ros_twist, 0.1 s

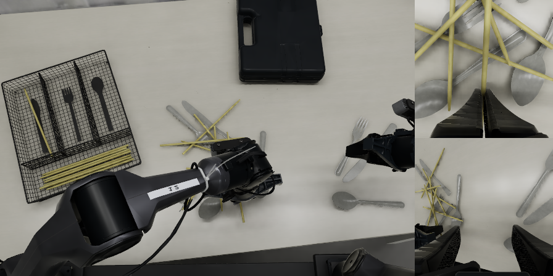R 234 -331 145, 24 49 -83, -5 -85 -52, 59. L 185 -88 38, 1 -1 -100, 14 -99 1, 4. Camera -2 0 849, 37 -3 -93, -3 -100 2

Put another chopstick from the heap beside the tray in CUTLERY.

right_twist: {linear: {x: 0.000, y: 0.000, z: 0.000}, angular: {x: 0.00, y: 0.00, z: 0.00}}
right_gripper: {position: 0.060}
left_twist: {linear: {x: 0.007, y: -0.004, z: 0.166}, angular: {x: -0.07, y: -0.03, z: 0.00}}
left_gripper: {position: 0.000}
